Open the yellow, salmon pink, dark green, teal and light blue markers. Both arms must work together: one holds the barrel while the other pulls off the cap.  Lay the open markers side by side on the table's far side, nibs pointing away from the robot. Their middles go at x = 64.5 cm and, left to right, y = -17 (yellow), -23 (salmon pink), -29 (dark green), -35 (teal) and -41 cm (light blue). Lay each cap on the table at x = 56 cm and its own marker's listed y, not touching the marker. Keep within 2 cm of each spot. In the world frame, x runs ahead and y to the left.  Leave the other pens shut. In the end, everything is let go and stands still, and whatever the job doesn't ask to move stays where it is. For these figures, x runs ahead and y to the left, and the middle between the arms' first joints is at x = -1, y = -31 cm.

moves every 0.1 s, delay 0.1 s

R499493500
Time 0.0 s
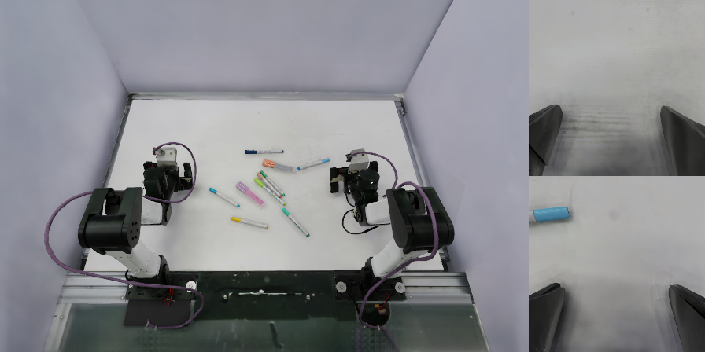C560 R574733388497540591598485510092 L423731387500540591600501500092

R498487499
R487472495500496500500
R477457493500492500500
R463460490500488500500
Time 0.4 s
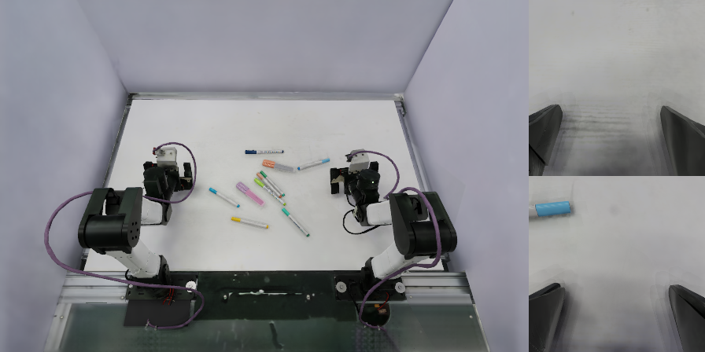C560 R573731386496543590598485511092 L423731387500540591600501500092

R455472488499485500500
R453489484496484500500
R467498487495488500500
R467494489497488500474
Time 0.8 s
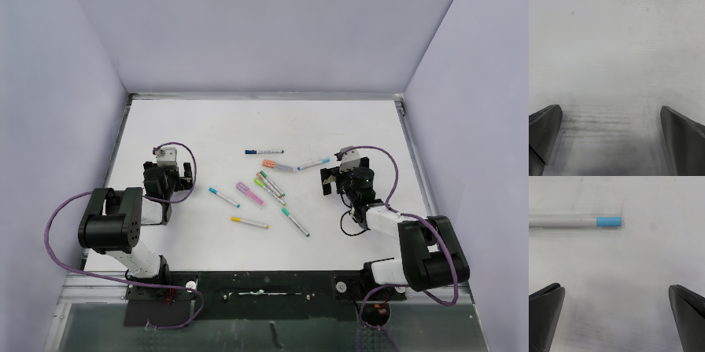C560 R561724382484543589596485525092 L423731387500540591600501500092

R463489490499487501474
R453487488500484501480
R462485492502487502500
R462483493502488502500
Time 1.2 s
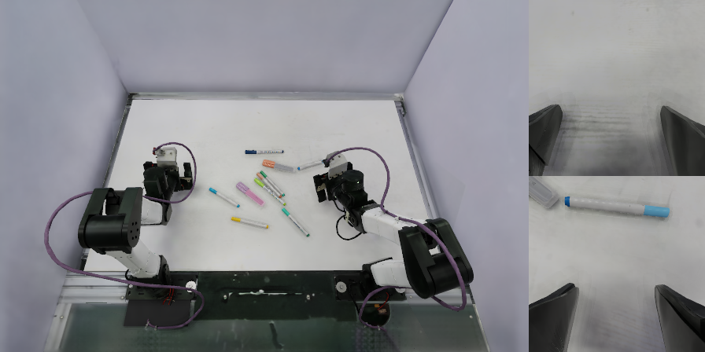C560 R551726376473549583592486538066 L423731387500540591600501500092

R461483493502487502500
R452482490502485503500
R462482494502488503500
R461483493502488503500
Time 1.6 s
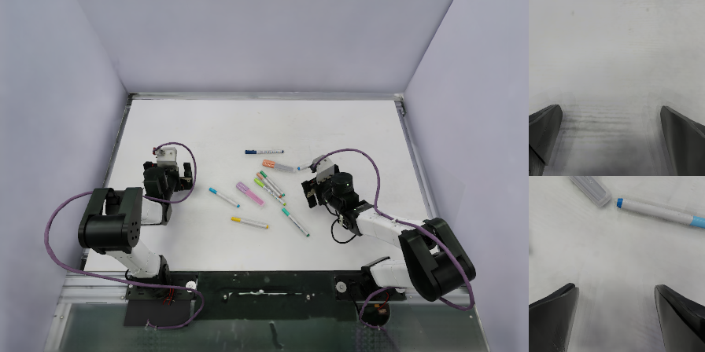C560 R540725372462550578586487550066 L423731387500540591600501500092

R459483492501487503500
R451484488500485503500
R460486492500488503500
R461490491499488503500
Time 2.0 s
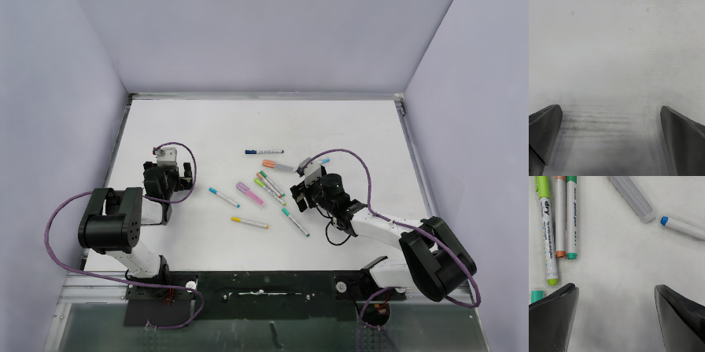C560 R529723368452550572578487561066 L423731387500540591600501500092

R460492489498487502500
R451491486498485503500
R459488490499487503500
R459488489499488503500
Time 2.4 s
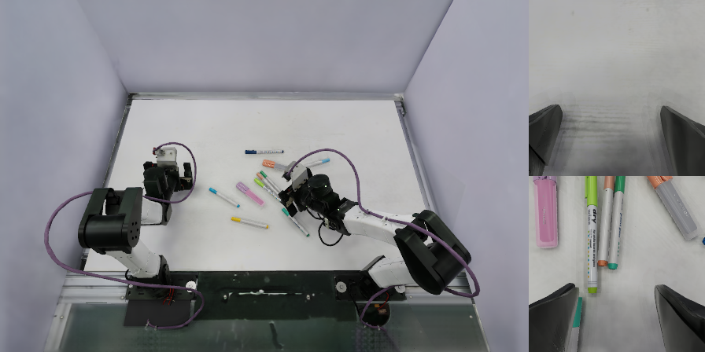C560 R519724364444552564570489571066 L423731387500540591600501500092

R458489488499487503500
R450489485499484503500
R459490488499487503500
R460490488499487503500
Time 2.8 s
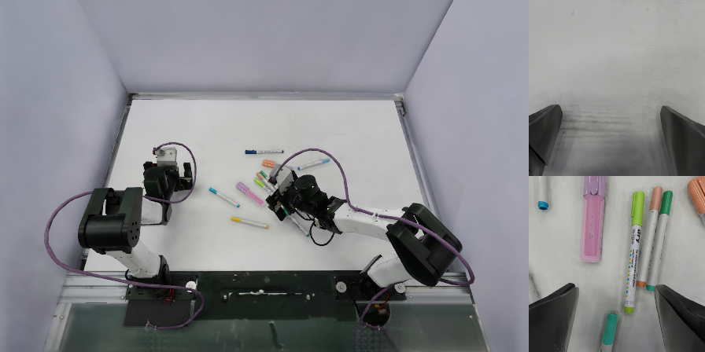C560 R508724360436553555560491579066 L423731387500540591600501500092

R458489487499486503500
R450489483498484502500
R458489486499487502500
R459490485499486502500
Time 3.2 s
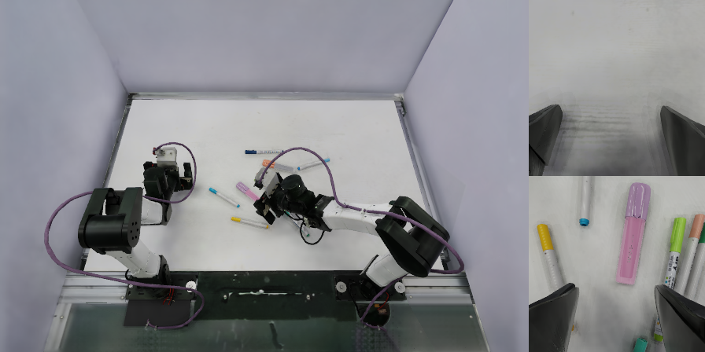C560 R497723356429554545550494586066 L423731387500540591600501500092

R459491484499485502500
R453491483499483502500
R460490485499486502500
R464492486500487502500
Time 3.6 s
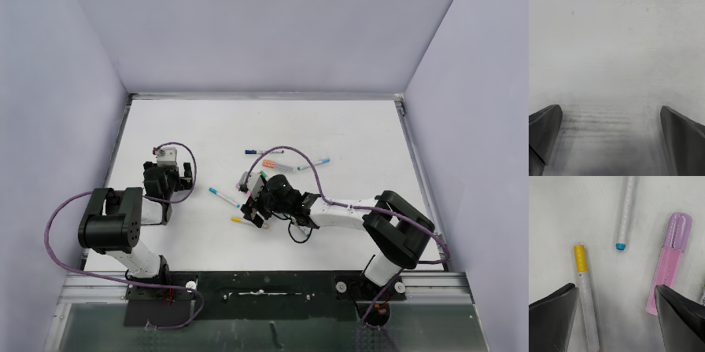C560 R486723352424555535540497592066 L424731387500540591600501500092

R469494487500488502500
R469495488500489502500
R475499490500490502500
R482501493501493502500
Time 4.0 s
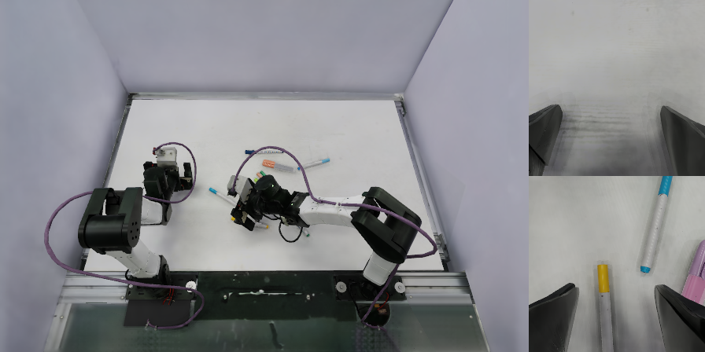C560 R479724349422556527531499595066 L424731387500540591600501500092

R486500496501495503500
R487499497502496503500
R487497498503496504500
R487497498503496505500
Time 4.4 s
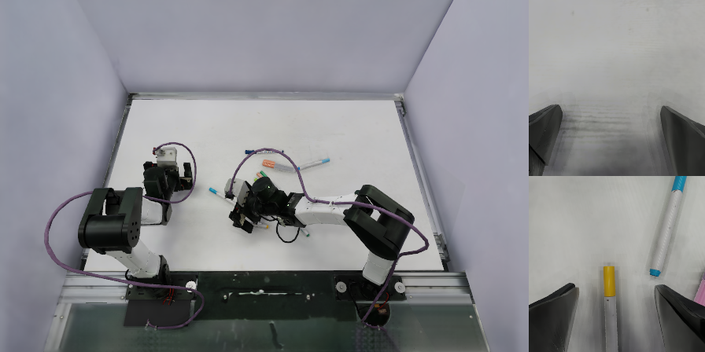C560 R478728348422558524529500596066 L424731387500540591600501500092

R488498498503496504500
R490500498502496504500
R491502497502497503500
R492500496502497503500
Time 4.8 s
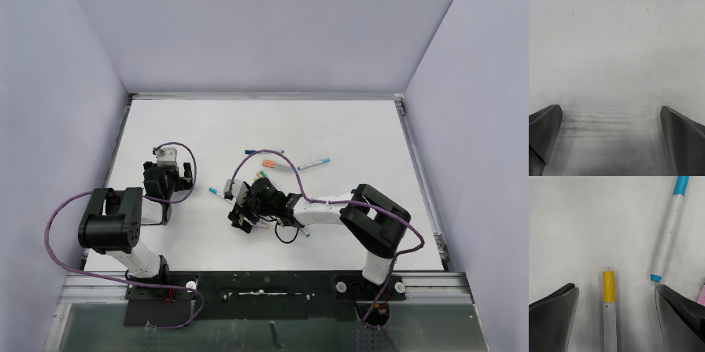C560 R476729348421557524529499596066 L424731387500540591600501500092

R493499496502497503500
R494497496502497503500
R494497496502497503500
R494498496502497502500
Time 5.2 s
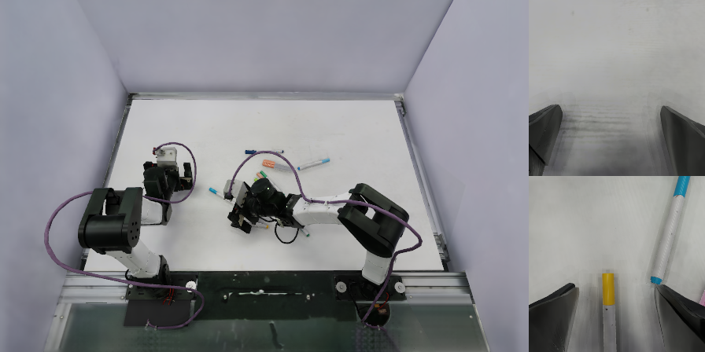C560 R476729348421556524529499596066 L424731387500540591600501500092

R494498496502497502500
R494498496501497502500
R494497496501497502500
R494497496501497502500
R494497496501497502500
R494498496501497502500
R494498496502497502500
R494498496502497502500
R495497496502497502500
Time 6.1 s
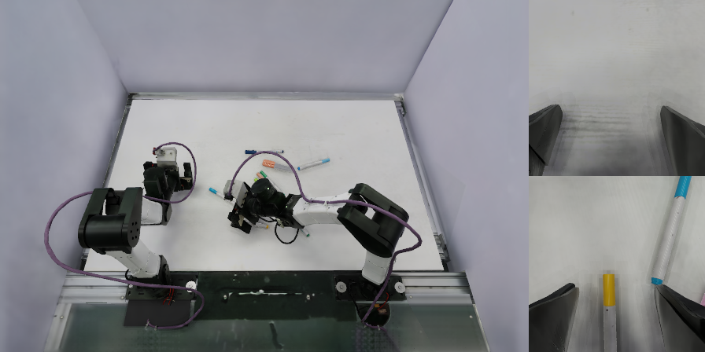C560 R476729348420555524528499596066 L424731387500540591600501500092

R496498496
R496498497
R496499497
R496499497
R496498497
R496499497
R496499497
R496498497
R496498497
R496498497
R496499497
R496498497
R497499497
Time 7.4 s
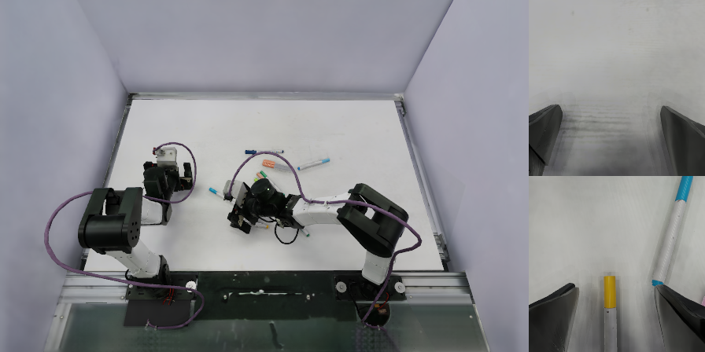C560 R475729348420555524527499596066 L424731387500540591600501500092

R497499497
R497499497
R498500496500499500466
R499502495500498500466
R499504494500498500475
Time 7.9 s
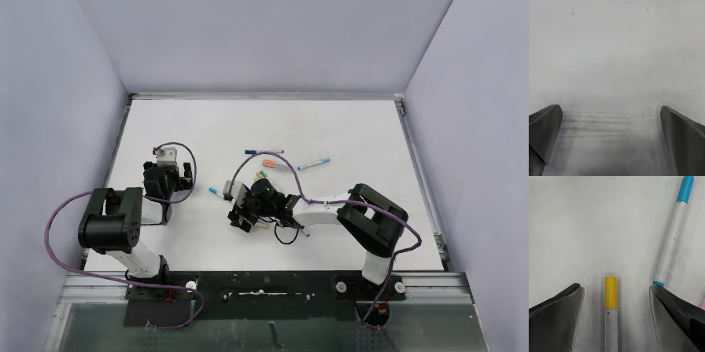C560 R475729348419554523527499596045 L424731387500540591600501500092

R500507494
R499507494
R499508496
R498508497
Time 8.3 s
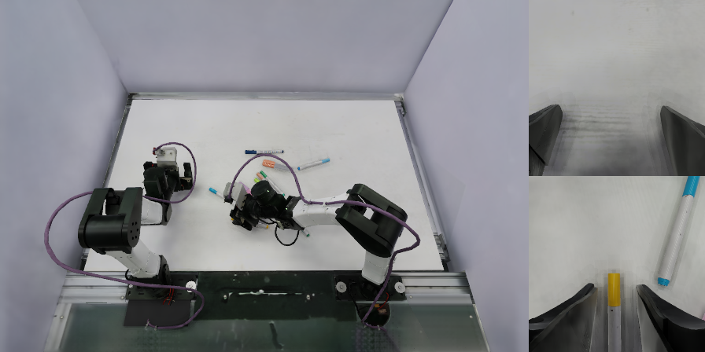C560 R476731347420555522526499596033 L424731387500540591600501500092

R497507498
R497508498
R497507498
R497507498
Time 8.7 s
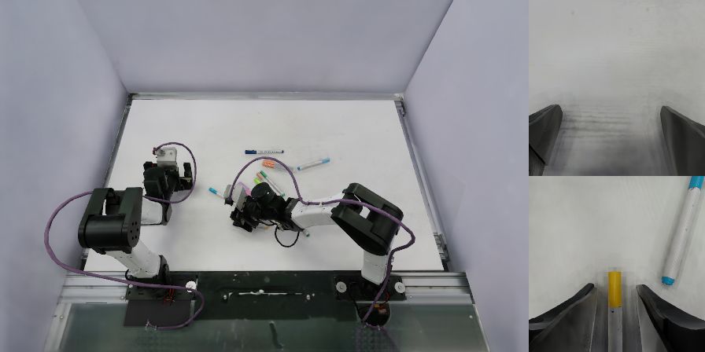C560 R476734346420556522526499596033 L424731387500540591600501500092

R497507498
R497507498
R498508498
R499511497
